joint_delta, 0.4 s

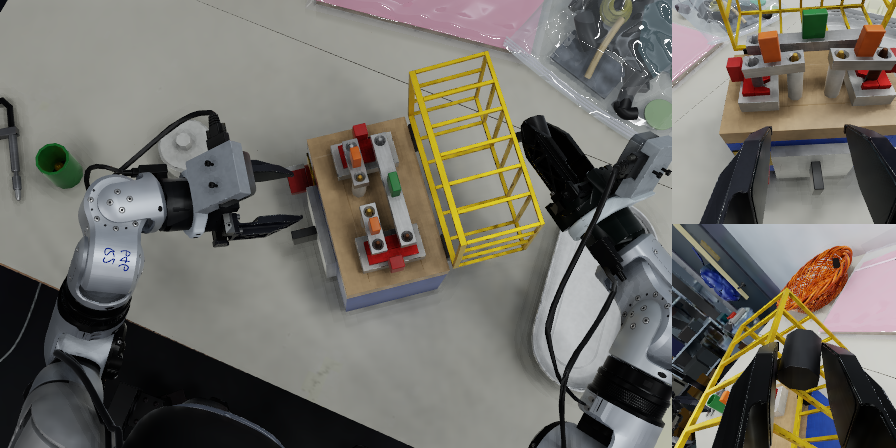R joints -65 -47 9 41 73 51 46, 429 -127 223, 62 79 -6, 57 -50 -65, 24. L joints -37 25 8 -36 11 72 -72, 301 78 161, 50 -76 -42, -83 -55 0, 42. Camera 101 -53 940, 24 9 -97, 37 -93 0

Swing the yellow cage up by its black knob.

R502498503495500497490490 L500500500500500500500501
